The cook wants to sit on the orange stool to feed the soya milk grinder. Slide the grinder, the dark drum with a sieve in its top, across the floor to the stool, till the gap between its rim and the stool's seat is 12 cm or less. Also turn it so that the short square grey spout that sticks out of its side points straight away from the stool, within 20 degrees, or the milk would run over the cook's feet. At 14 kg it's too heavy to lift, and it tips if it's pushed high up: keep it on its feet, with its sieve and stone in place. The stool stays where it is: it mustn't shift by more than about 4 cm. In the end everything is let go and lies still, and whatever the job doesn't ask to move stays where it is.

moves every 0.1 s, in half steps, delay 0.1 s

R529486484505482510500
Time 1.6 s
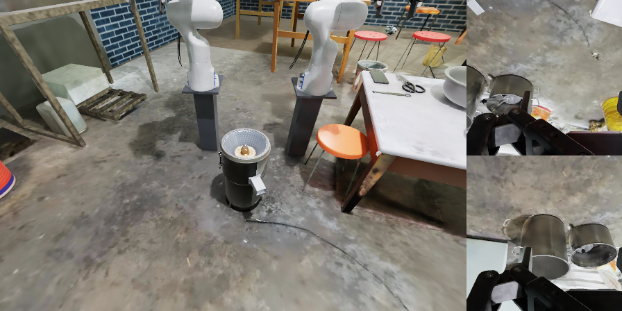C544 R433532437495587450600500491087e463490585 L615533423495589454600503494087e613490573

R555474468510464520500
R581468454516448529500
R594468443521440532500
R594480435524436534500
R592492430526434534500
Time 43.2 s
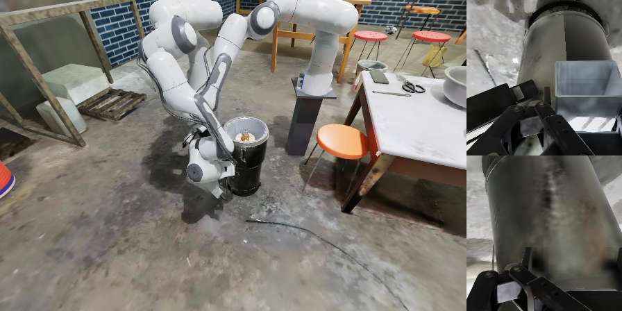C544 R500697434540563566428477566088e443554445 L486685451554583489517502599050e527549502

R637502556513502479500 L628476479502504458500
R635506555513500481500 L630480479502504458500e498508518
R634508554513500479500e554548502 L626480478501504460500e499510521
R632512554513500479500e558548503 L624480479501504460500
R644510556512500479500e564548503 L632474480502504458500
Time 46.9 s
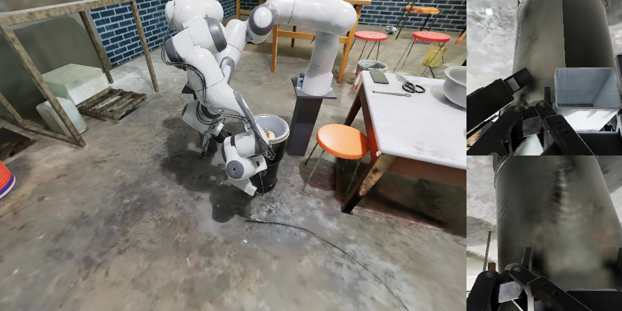C544 R528697436531566568416485552088e468553445 L510683453574567499501500600050e527552505

R625504573509504480500e540532512 L641478502501502460500
R625502573508504482500 L645476503502502458500e500514536
R625504573509504480500e542532512 L641474502501502460500e500514536
R621504571509504480500e542530512 L637474503501502460500
R633506575510504478500e546536514 L633472501503502461500
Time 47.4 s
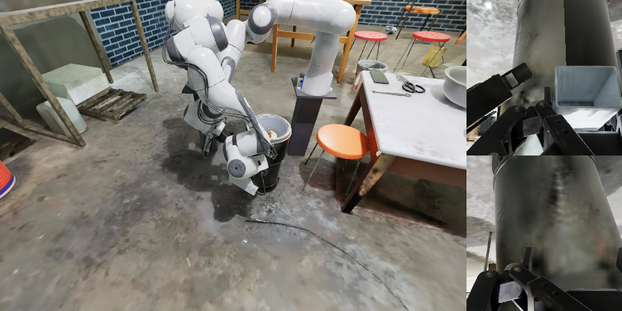C544 R530696437532566568417485553088e469553445 L512682454576565498502501600050e527552507

R626514571507500479500e550540515 L631472501504500463500
R638516573505500479500 L641468502504500459500
R630514572507500479500e549542517 L630466498505500461500
R635516574505498479500e555544519 L639464501504500459500
R629514574507498479500e553542518 L629466500504500463500
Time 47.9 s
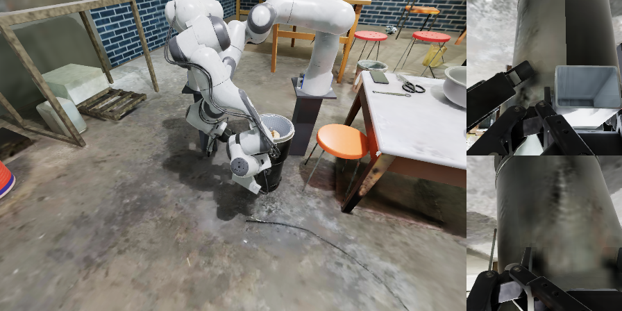C544 R534696438533567567417486554088e471553445 L516682455578563498501501600050e527552509

R623514572507498479500 L629468500504500463500e500510525
R629516574508498477500e553548518 L627468499504500463500e500510525
R626522571508498477500e556550521 L627470499504500463500
R625520573509498480500 L628472502504500463500
R619520573507498481500 L630472503505502461500e502514526
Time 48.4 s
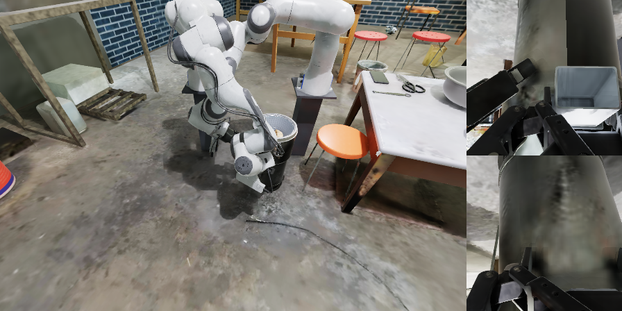C544 R539697439533567567416489552088e474553446 L521681455581559499500501600050e527552510

R621514573507500481500 L633472508503502461500e501516528
R632516577505500479500e544546519 L640468510504502459500
R628520576505500479500 L638468510504500459500
R632520577505500479500e547550523 L641468508504500459500e501516528
R626522575505500479500e545550522 L637468507504500459500e501516528
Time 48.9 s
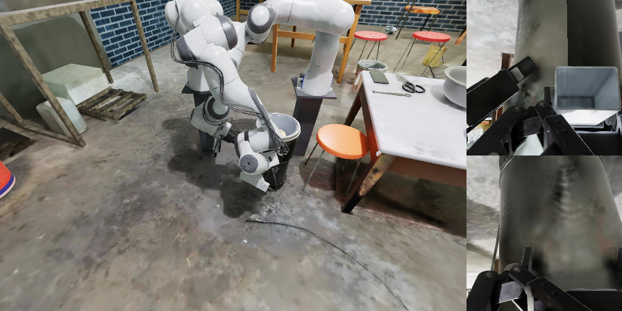C544 R543696440533568566415491552088e477552446 L524681456582557500500501600050e527553510

R620518575507502481500e542548521 L635468506503500461500e503516528
R630518577507502481500 L644466512504502459500
R609518565506500483500 L618468509504502465500
R587514553505502485500e525538513 L601472507502504469500e501512528
R580514549505502485500 L590474508503504472500e501512528
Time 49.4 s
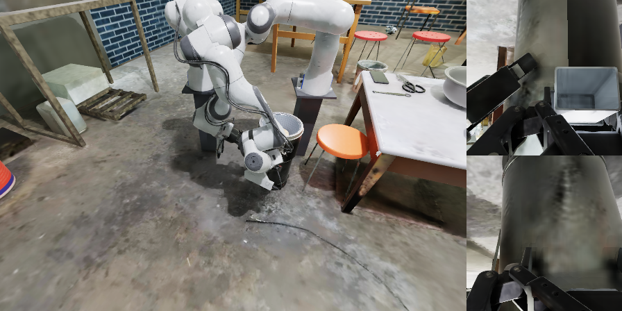C544 R547697441533568565414493551088e480552447 L529680457584554501499501600050e527553511

R570514543505502487500 L578476506502504475500e502510526
R563514539503502486500 L570476507504506476500
R558516533503502486500 L563480507503504478500
R552516528502500488500 L557482507505504480500
R547516525500500487500 L551484507504504482500
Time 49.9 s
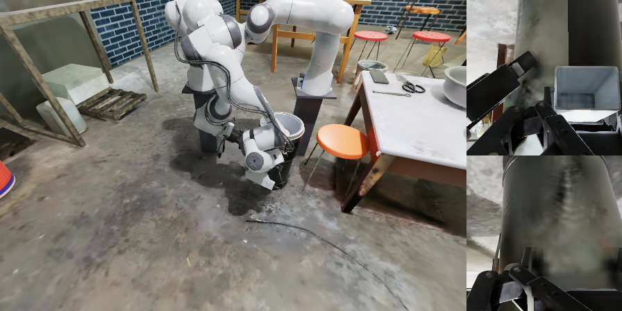C544 R547697442533569565414493551088e480552447 L529680457585553500499501600050e527553512

R542516521499500489500 L546486507503504484500
R542516521499500489500 L546488507503504484500
R542516521499500489500 L546488507503504484500
R542516521499500489500 L546490507503504484500
R542516521499500489500 L546492507503504484500
R542516521499500489500 L548494508503504484500
R500500500500500500500 L500500500500500500500
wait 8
